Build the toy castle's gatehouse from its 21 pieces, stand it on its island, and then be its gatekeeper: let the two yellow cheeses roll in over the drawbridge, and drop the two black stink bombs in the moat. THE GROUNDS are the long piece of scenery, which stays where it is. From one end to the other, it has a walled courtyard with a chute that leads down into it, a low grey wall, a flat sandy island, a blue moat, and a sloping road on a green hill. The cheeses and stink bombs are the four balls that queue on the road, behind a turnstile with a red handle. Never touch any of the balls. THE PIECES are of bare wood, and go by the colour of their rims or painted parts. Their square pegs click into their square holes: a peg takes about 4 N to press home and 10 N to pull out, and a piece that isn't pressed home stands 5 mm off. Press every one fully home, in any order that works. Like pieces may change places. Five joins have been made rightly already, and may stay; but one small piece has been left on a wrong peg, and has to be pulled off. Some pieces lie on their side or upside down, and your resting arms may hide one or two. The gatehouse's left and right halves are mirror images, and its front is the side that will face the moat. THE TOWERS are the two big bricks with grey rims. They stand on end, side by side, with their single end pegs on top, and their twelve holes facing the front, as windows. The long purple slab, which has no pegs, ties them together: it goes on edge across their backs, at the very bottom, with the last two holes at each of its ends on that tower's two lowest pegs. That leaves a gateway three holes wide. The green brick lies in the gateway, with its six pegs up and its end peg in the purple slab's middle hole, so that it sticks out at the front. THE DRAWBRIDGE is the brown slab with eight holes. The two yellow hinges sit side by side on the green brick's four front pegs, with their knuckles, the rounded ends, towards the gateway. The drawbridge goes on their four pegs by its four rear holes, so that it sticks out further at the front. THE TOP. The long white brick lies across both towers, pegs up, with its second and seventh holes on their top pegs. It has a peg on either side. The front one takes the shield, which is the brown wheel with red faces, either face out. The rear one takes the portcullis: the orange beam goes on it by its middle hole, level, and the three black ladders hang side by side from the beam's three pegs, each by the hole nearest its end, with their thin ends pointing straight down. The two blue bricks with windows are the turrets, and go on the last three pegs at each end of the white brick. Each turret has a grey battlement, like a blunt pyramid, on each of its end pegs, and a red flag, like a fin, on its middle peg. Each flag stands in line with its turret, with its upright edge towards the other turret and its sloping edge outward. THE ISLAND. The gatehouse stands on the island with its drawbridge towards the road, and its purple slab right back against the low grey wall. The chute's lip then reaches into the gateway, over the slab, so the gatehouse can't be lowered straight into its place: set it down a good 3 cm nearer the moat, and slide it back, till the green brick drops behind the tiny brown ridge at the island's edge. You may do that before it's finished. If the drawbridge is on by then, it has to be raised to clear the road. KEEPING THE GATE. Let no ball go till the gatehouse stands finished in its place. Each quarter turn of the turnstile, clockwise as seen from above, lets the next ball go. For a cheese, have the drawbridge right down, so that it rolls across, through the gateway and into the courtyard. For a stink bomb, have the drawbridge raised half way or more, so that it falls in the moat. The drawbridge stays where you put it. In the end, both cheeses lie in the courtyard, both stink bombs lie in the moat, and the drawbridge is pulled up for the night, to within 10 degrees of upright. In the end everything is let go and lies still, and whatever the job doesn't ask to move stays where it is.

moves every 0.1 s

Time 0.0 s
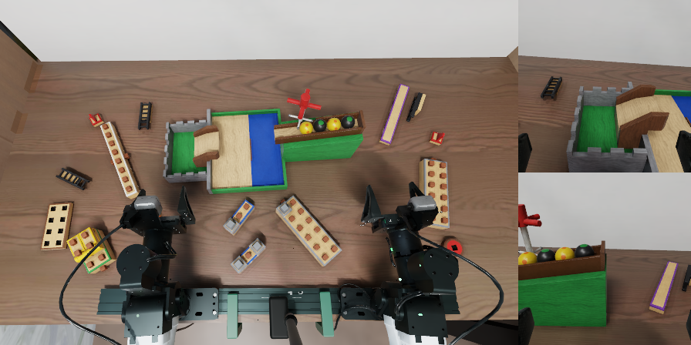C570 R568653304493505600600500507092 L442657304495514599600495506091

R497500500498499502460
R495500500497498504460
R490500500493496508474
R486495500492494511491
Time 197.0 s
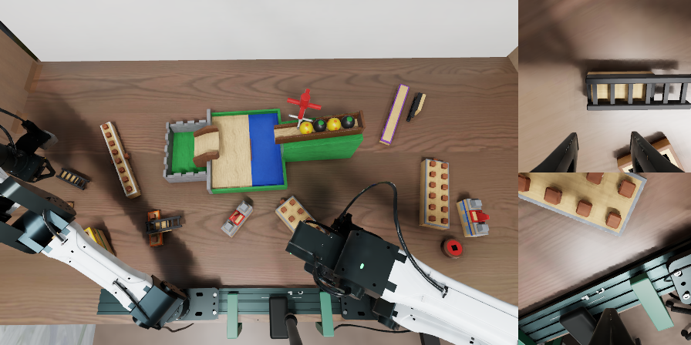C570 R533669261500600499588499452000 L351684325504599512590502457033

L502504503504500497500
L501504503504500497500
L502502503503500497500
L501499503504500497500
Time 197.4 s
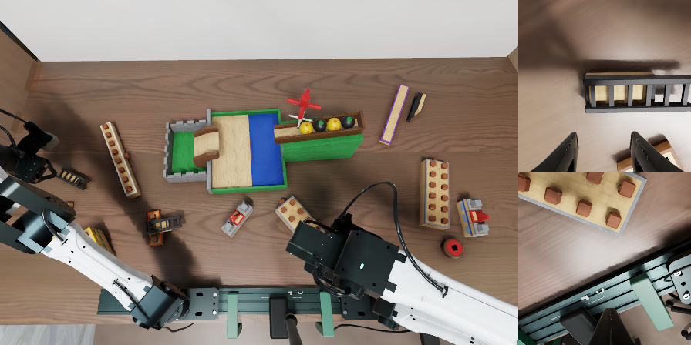C570 R533669261500600499588499452000 L351685325504599512590501456033

L501498504504500497500
L501498504504500497500
L500498504504500498500
L500498504504500498500
L500499504504500498500
L500499504504499498500
L501498504504499497500
L501499503504499497500
L501498504504499498500
L500498504504499498500
L501499503504499497500
L501499503504499497500
L501498504504499498500
L501498504504500498500
L501499504503500498500
L501498504504500498500
L501498504504500498500
L501498504504500498500
L501498504504499498500
L502506505504499498500
L502512506504499498500
L504510506503499497500
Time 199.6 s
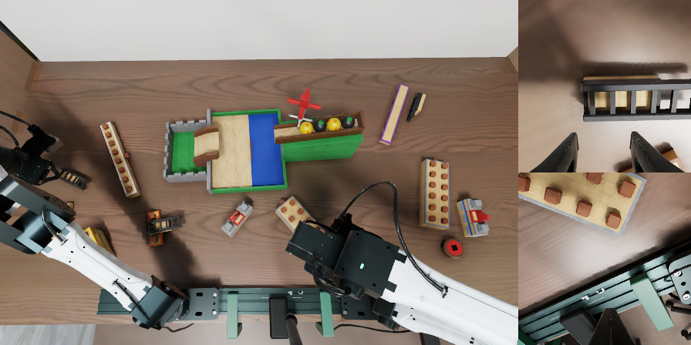C570 R533669261500600499588499452000 L351689325505599512590501456033

L503506507504499498500
L502506508504499498500
L504508507503499497500
L504507508504499497500
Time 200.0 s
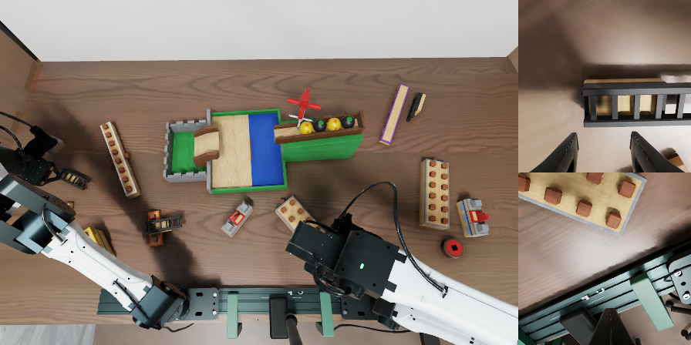C570 R533669261500600499588499452000 L351691325504599512590502456033

L504509508503499497500
L506510506503499497500
L505511507503499497500
L506510506503499496500
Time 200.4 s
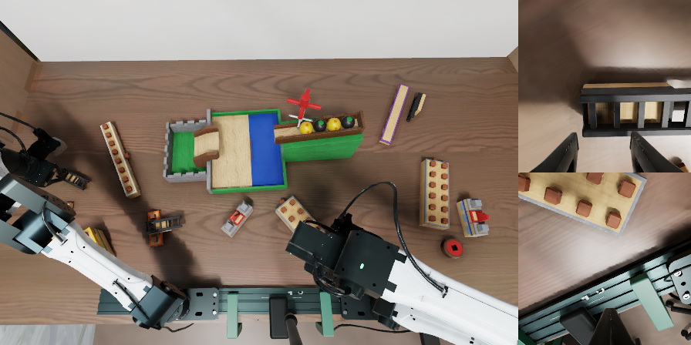C570 R533669261500600499588499452000 L351694325504599512590502456033

L504504507503499497500
L504504506503499497500
L505504506503499497500
L505504506503499497500
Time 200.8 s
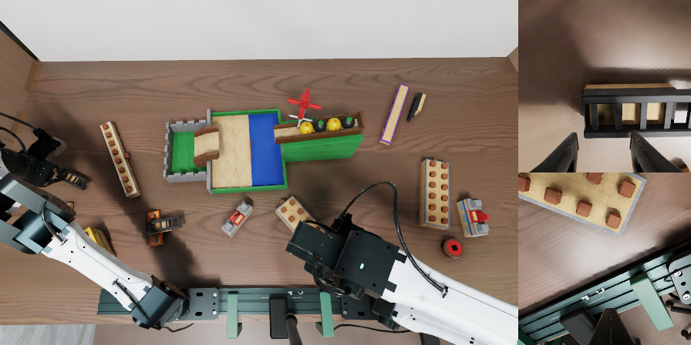C570 R533669261500600499588499452000 L351694325504599512590502456033

L505503506503499497500
L504501506503499497500
L504501506503499497500
L504501506503499497500
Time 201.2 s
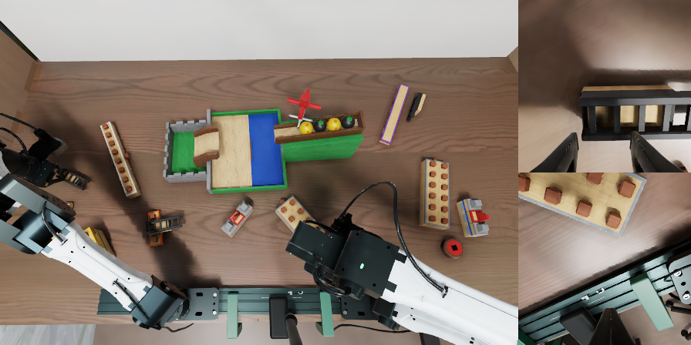C570 R533669261500600499588499452000 L351694325505599513590501456033

L503501506503499498500
L503501505503499498500
L503501505502499498500
L503501504502499498500
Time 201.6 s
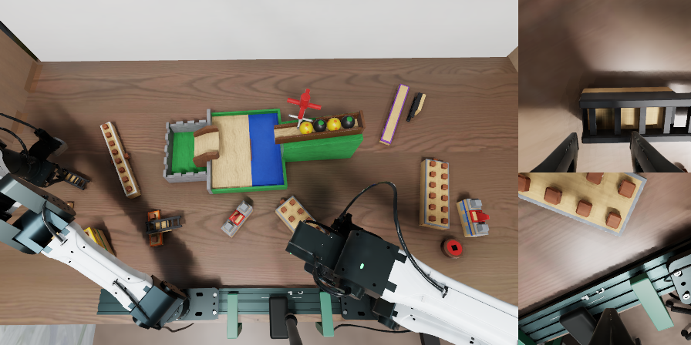C570 R533669261500600499588499452000 L351695326505599513590501456033

L503500505502499498500
L503500505502499498500
L503500505502499498500
L503500505502499498500
L503500505502499498500
L502500504502499498500
L502500504
L501500503
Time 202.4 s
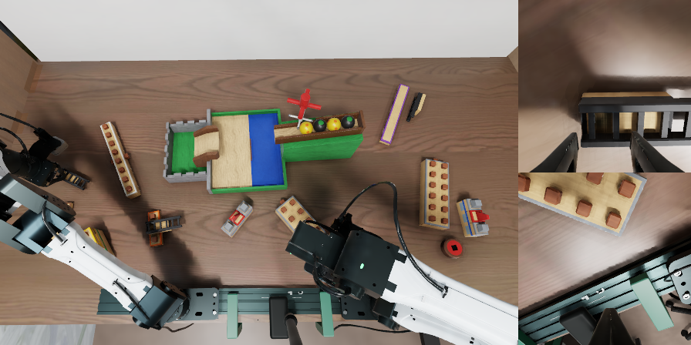C570 R533669261500600499588499452000 L352694326506599515590501457033

L500500503
L500500502
L500500502
L499500502
L500501502
L499500502
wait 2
L499500502
L499500502
L499500502
L499501502
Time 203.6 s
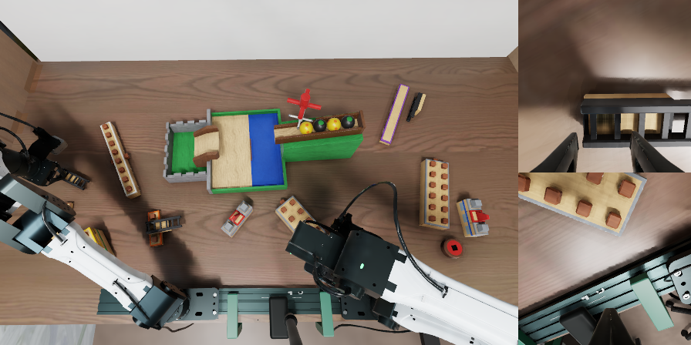C570 R533669261500600499588499452000 L351694327506599516590501457033

L500502501
L500502501
L500502501
L500502500
L500502500
L501503500
L501503500
L501503500
L501503500
L501503500
L501502500
L501502500
L501502500
L501502500
L501502500
L501503500
L501502500
L501502500
L502505501
L503508502
L504509502
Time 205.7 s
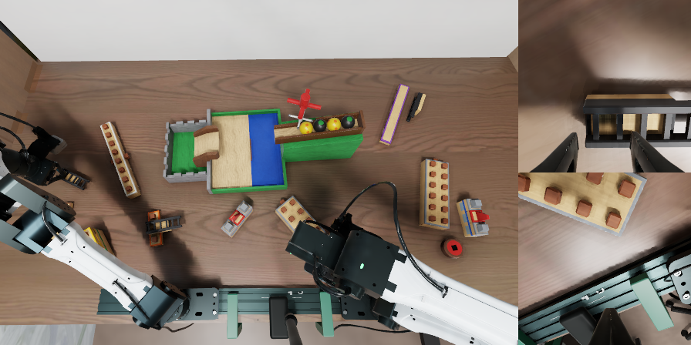C570 R533669261500600499588499452000 L351694327506599516591502458033

L505509501
L505509500
L505509499
L505509498
L505509498
L505509498
L505509499
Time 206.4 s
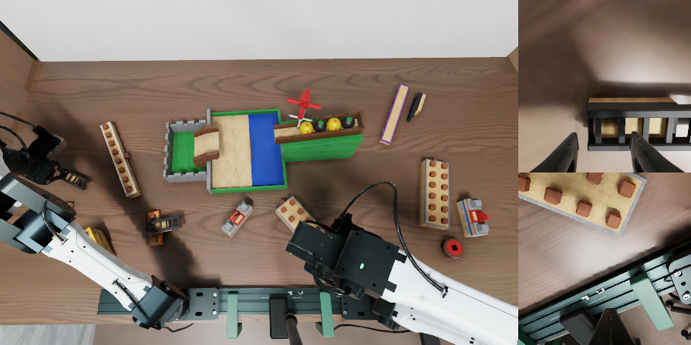C570 R533669261500600499588499452000 L351694328505599516591502458033

L505509499
L504507499
L504507499
L504507499
L504507499
L504506499
L504506499
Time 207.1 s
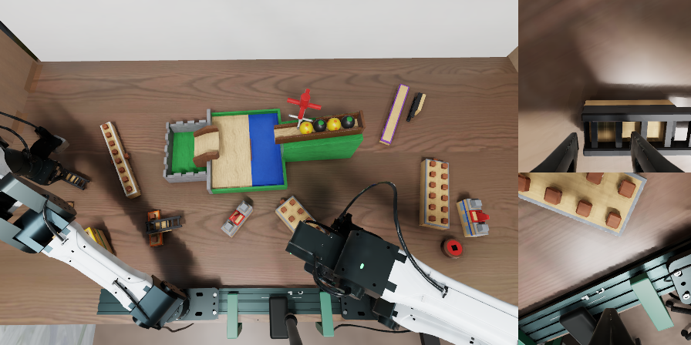C570 R533669261500600499588499452000 L352695328506599516591501458033

L503505499
L502504499
L502504499
L501503499
L501503499
L501503499
L501503499
L501503499
L502503499
L502503499
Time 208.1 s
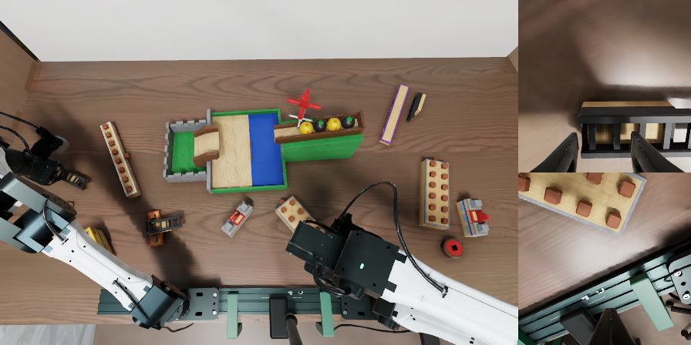C570 R533669261500600499588499452000 L352695328506599516590501457033

L501503499
L501502499
L501502500
L501502500
L501502500
L501502500
L501502500
L501502500
L501502500
L501502499
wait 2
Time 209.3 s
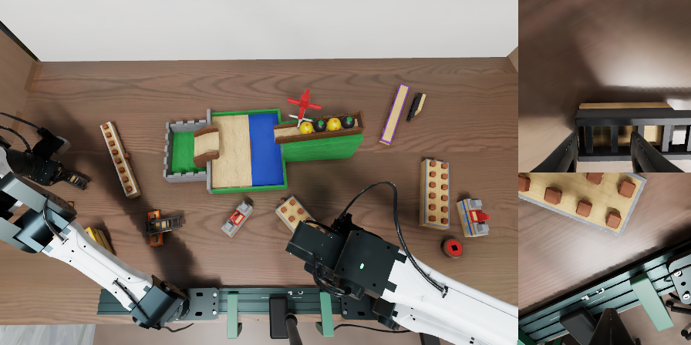C570 R533669261500600499588499452000 L352696327507599515590500457033

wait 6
L499499501
hold
L498499501
L498499501
L498499501
L498499501
L498498501
L498498501
L498498501
L498498501
L498498501
L497498502
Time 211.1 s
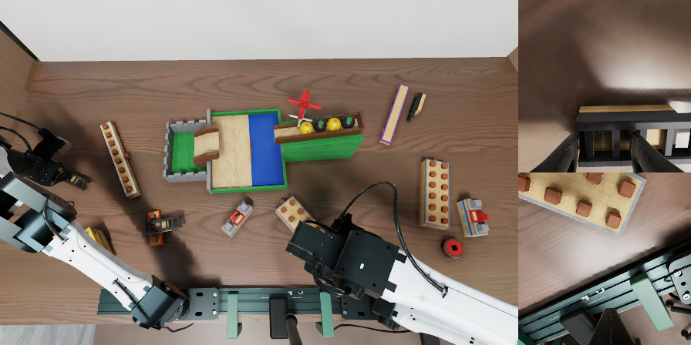C570 R533669261500600499588499452000 L352697327507599515590500457033

L497497502
L498497501
L499497501
L499497500
L499497500
L499497500
L499497500
L499497500
L499497500
L499497500
L499497501
L499497500
L499497500
L500498500
L500498500
L501497499
L502497498
L502497498
L502497497
L502497497
L502497497
L502497498
L502497497
L502497498
L502497498
L502497498
L502497498
L502497498
L503497498
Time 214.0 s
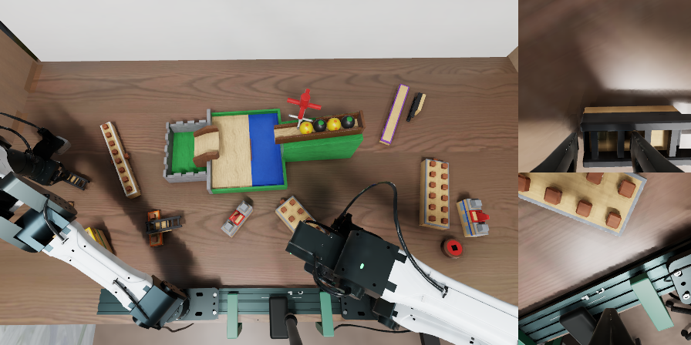C570 R533669261500600499588499452000 L352697328507599515590500457033

L502497498
L501496498
L501496499
L501496499
L501496498
L501496499
L501496498
L501496498
L501496498
L501496498
L501496498
L501496499
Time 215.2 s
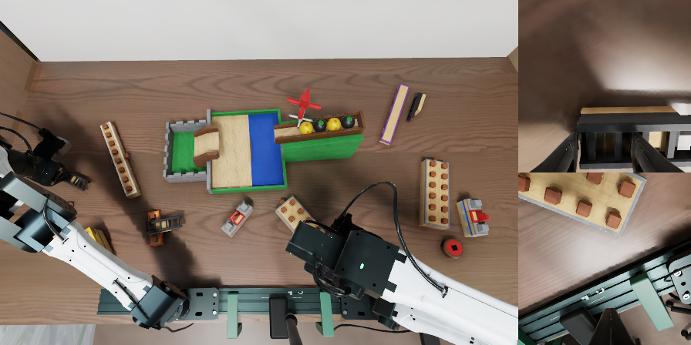C570 R533669261500600499588499452000 L353697327507599515590500457033

L501496499
L500496499
L500496499
L499496500
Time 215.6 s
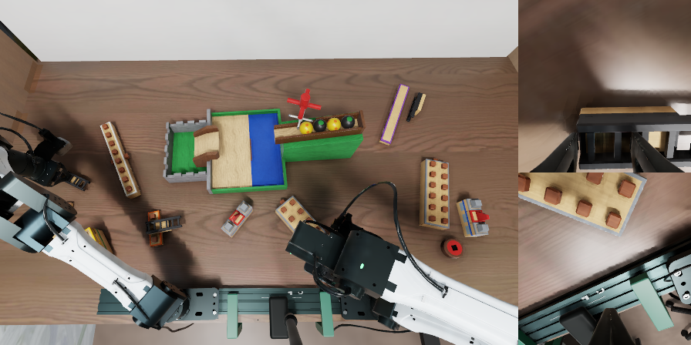C570 R533669261500600499588499452000 L353697327508599515590499457033

L499496500
L499496500
L499496499
L499496499
L499496499
L499496499
L499496500
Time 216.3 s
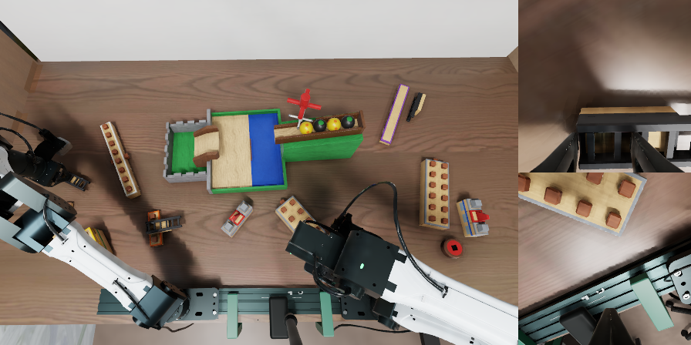C570 R533669261500600499588499452000 L353697327508599515590499457033

L499496499
L499496500
L499496499
L499496500
L499496500
L499496500
L499496500
L498496500
L498496500
L498496500
L498496500
L498496500
L498496500
L498496500
L498496500
L498496500
L498496500
L498496500
L499496500
L498496500
L498496500
L498496500500500501475
L498496500500500501475
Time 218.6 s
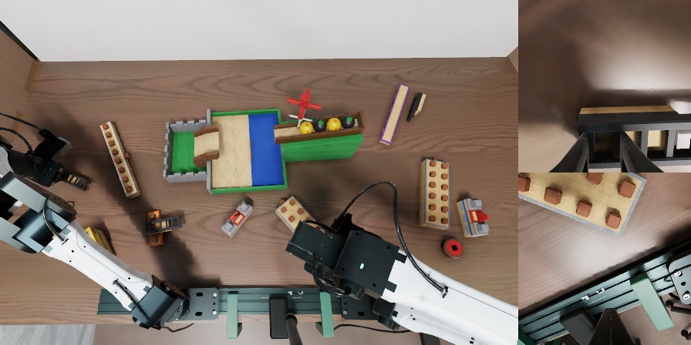C570 R533669261500600499588499452000 L353697327508599515590499457019

L498496500500500501490
L498496500500500501490
L498496500500500501490
L498488500
L497480500
L503467504501498502490
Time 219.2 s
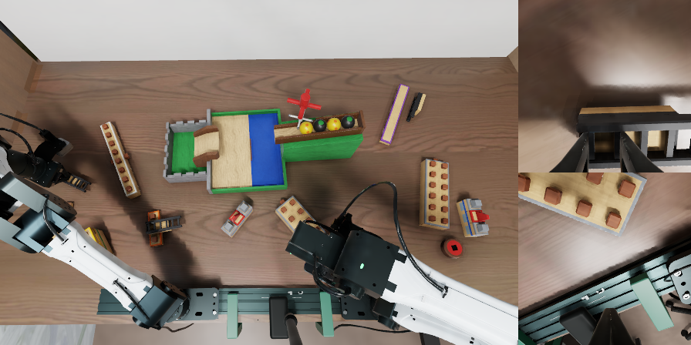C570 R533669261500600499588499452000 L355696326510599513590496457019

L505456510502496504490
L521447511502492504490
L532441514502489505490
L539449509501487504490
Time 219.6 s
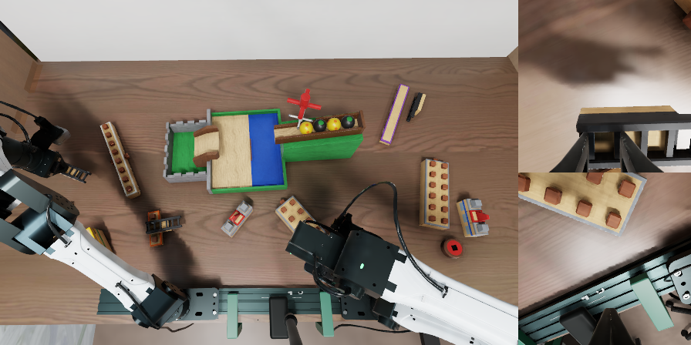C570 R533669261500600499588499452000 L363681328507599514593498462019

L539463503500486503490
L536477498499486501490
L534484494499485501490
L535484492499486501490
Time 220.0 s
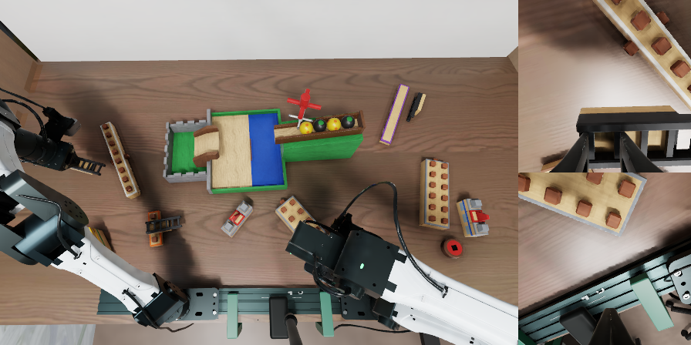C570 R533669261500600499588499452000 L377673327505599514596498473019

L536483491499486502490
L536486490500486502490
L536490487501486502490
L536493485500486502490
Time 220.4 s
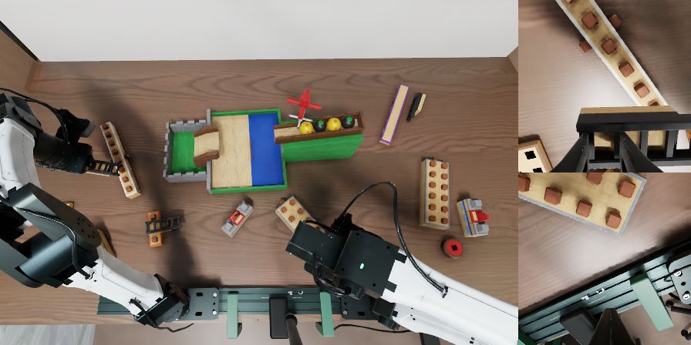C570 R533669261500600499588499452000 L391669323503599514599499484019

L535497482500486502490
L534501481500486502490
L533504479500486501490
L530508478500486501490
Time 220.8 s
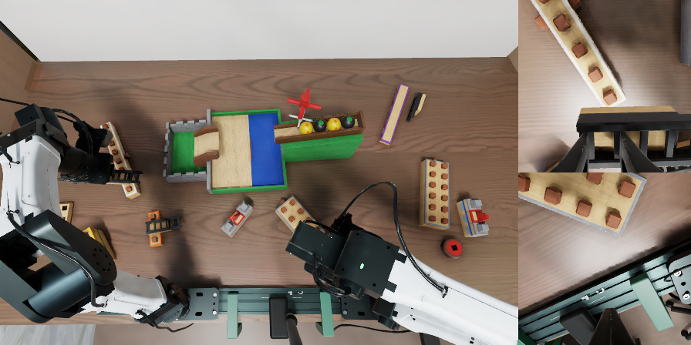C570 R533669261500600499588499452000 L404670316501599515600500495019

L529510478501487501490
L528512477500487501490
L526516476500488501490
L522518477501488502490
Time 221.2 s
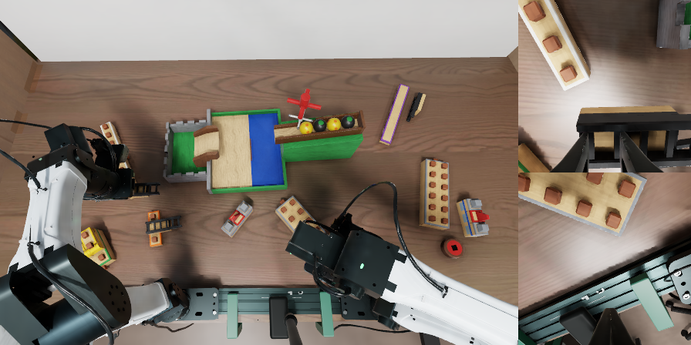C570 R533669261500600499588499452000 L414675307499599516600500505019

L519518479500489501490
L511512486500491501490
L506512491500493501490
L504513493500495502490
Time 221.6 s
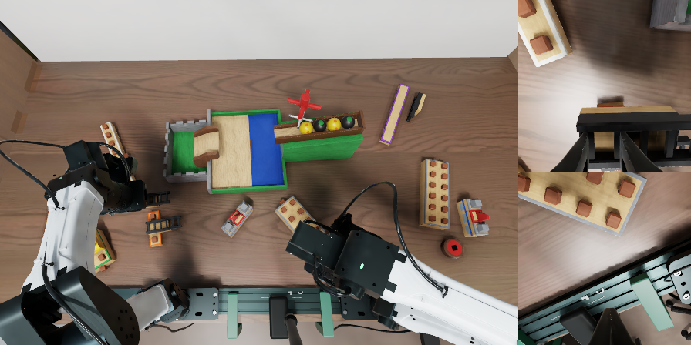C570 R533669261500600499588499452000 L419679302498599517599499513019

L505513493499496502490
L504511494499496502490
L502509496500497502490
L500505497500497502490
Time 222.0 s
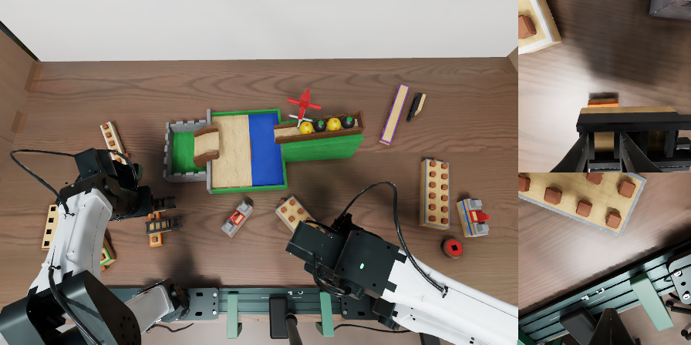C570 R533669261500600499588499452000 L421683300498599516599499515019

L498505499
L497507501
L497509501
L498510500
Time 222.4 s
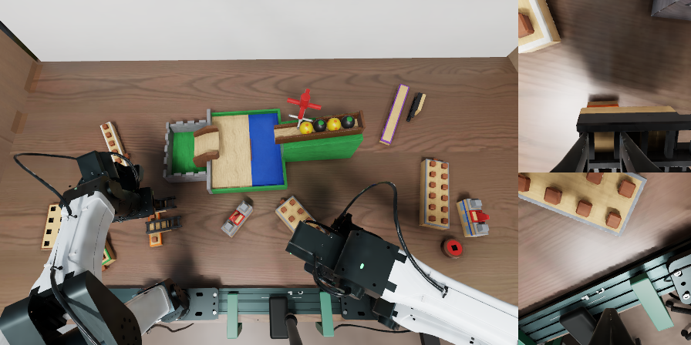C570 R533669261500600499588499452000 L421685300497598518599500516019

L498509499
L498507499
L498506499
L498505500
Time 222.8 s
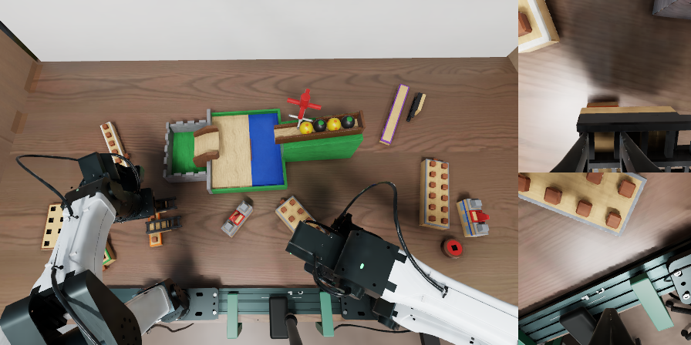C570 R533669261500600499588499452000 L421685300497598518599500516019

L498505500
L498505500
L498505500
L498505500
L498504499
L499502499
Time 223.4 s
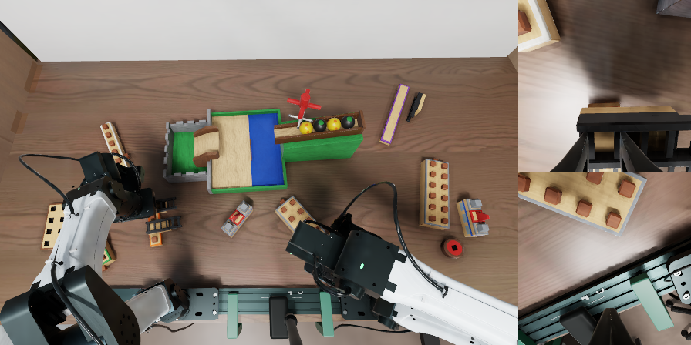C570 R533669261500600499588499452000 L421686300497598517599501517019

hold
hold
hold
L500504499
L500506499
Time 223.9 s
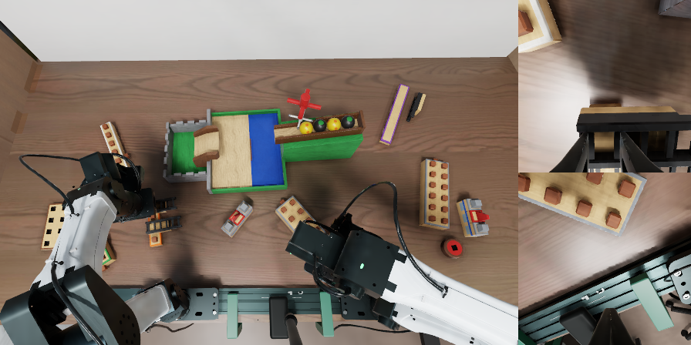C570 R533669261500600499588499452000 L421687300496598517599501517019

L500508497
L500508497
L500505498
L500503498
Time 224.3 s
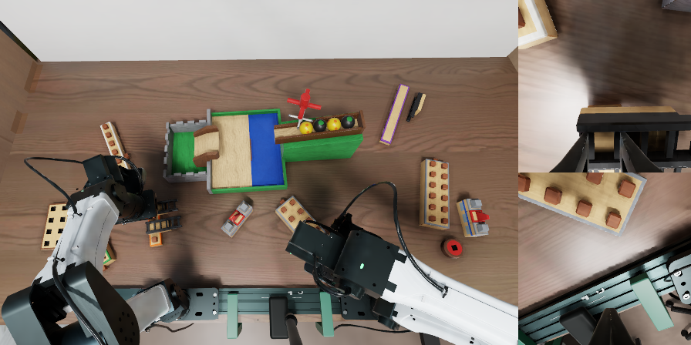C570 R533669261500600499588499452000 L421689299496599517599501517019

hold
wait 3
L501502498501504500490
L502504496501507500490
L503503496501508500490
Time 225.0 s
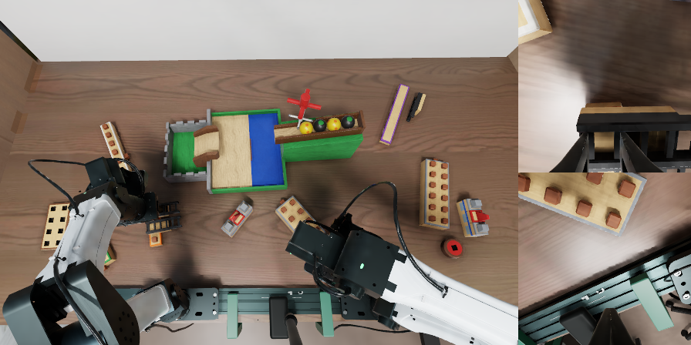C570 R533669261500600499588499452000 L422690298497599516599501515019

L502500499501506500490
L501498500502504500490
L501498500502503500490
L501498500501503500490
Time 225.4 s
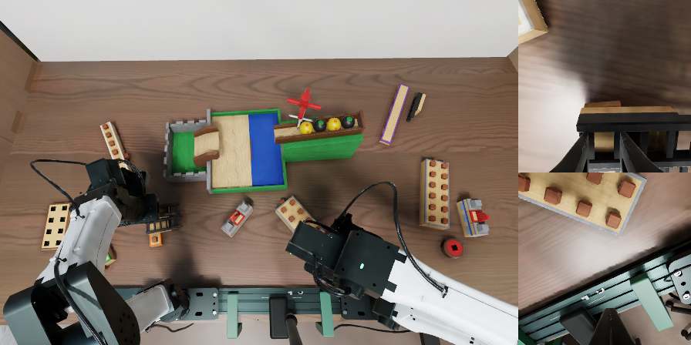C570 R533669261500600499588499452000 L422691298496599517599502512019

L501498500
L501498500
hold
L500498500
L500498500
L500498500
L500498500
L500498500
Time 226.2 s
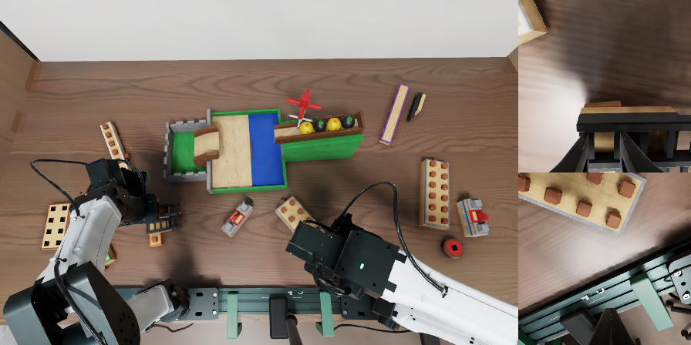C570 R533669261500600499588499452000 L422691298497599517599502511019

L501498500
L500498500
L500498500
L500498500
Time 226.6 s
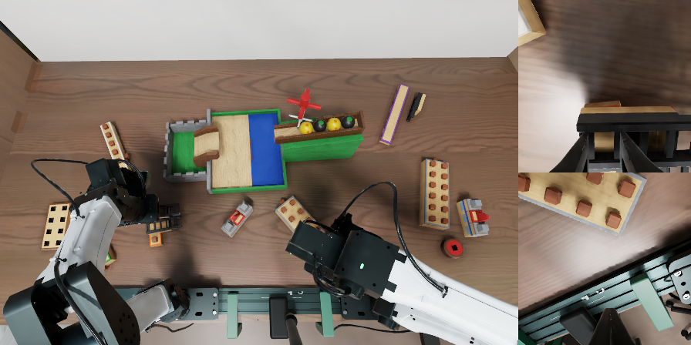C570 R533669261500600499588499452000 L422691298497599517600502509019

hold
hold
hold
hold
hold
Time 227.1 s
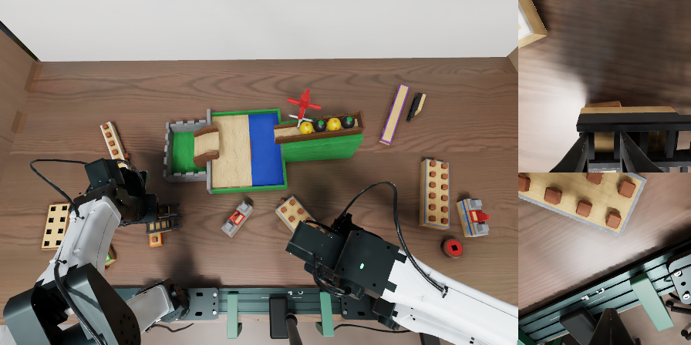C570 R533669261500600499588499452000 L422690298497598517600501509019

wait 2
L501500500
L502501500500499499490
L502501500
L502501499
L502501499
hold
L501502499
L501503498499500499490
L501504498
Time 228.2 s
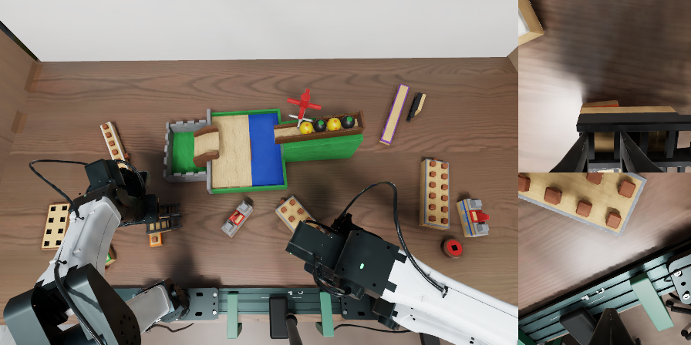C570 R533669261500600499588499452000 L422690298498598518600501509019

L501505498498500499490
L501505498
L501504499
L500506499
L501508498
L501509498
L501510498
L501510499
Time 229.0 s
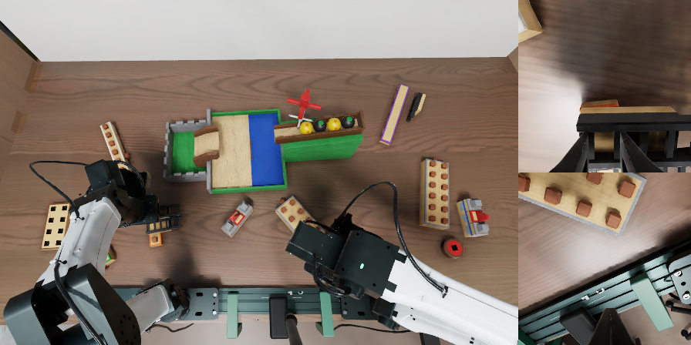C570 R533669261500600499588499452000 L422691298498598518600500510019

L501510498
L501510497
L501510497497500499490
L501510497497500499490
L501510497497500499490
L501510497497500499490
L501510497497500499490
L502508495497500499490
L502506492496500499490
L502506493496500499490
L502506494496499500490
L503505494496499500490
L505505494496499500490
L505506495496499500490
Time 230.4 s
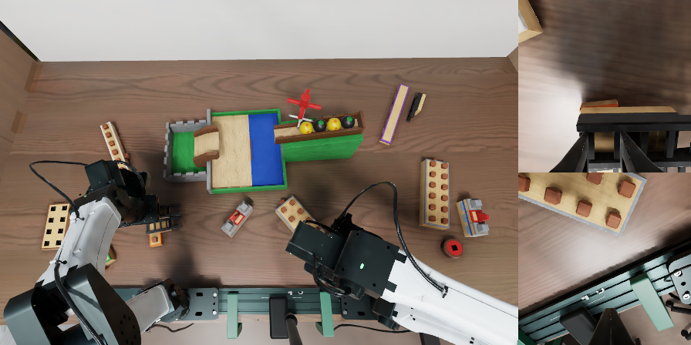C570 R533669261500600499588499452000 L422691298498598518600500510019

L505506495496499500490
L506505495496499500490
L507505495497499500490
L504505495497499500490
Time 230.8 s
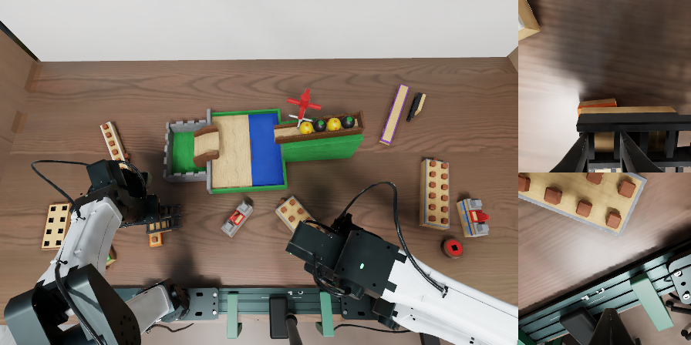C570 R533669261500600499588499452000 L423691298498599517600501510019

L501505495497499500490
L499505496497499500490
L498505496497499500490
L499507496497499500490
L499509496497499500490
L499509495496500500490
L499509495496500499490
L499509495496500500490
L500509495496500500490
L499509495496499500490
L500509495496499500490
L500509495496499500490
L499509495496499500490
L501507494496495500490
L502505493495490500490
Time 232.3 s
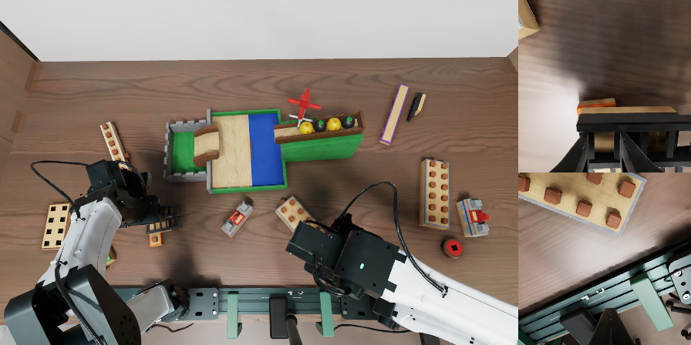C570 R533669261500600499588499452000 L423691298498598517599500511019

L500505493495491500490
L496505494496493500490
L495505493496495500490
L493505493496497500490
